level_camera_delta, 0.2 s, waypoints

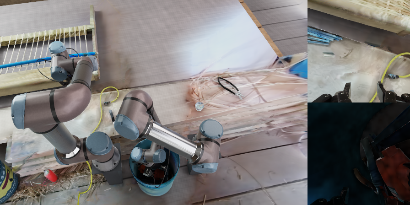R 74 1535 484, 56 83 -3, -73 51 45, 55. L -474 1113 858, 0 100 0, 88 0 48, 49. Camera 1363, 0 83 55, 100 0 0

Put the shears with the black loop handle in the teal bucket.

R486480501500500500500 L500500500500500500501
